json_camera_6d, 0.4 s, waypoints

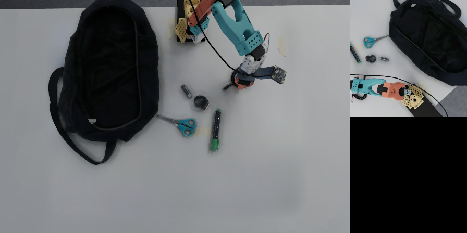R 214 -97 535, 16 30 94, 36 -91 22, 9. Camera 532, -4 -17 -98
{"arm": {"position": [0.214, -0.097, 0.535], "rotation": [-0.918, -0.304, 0.254, 0.362, -0.905, 0.224], "gripper": 0.009}}

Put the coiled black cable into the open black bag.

{"arm": {"position": [0.208, -0.105, 0.493], "rotation": [-0.921, -0.318, 0.226, 0.364, -0.908, 0.209], "gripper": 0.000}}
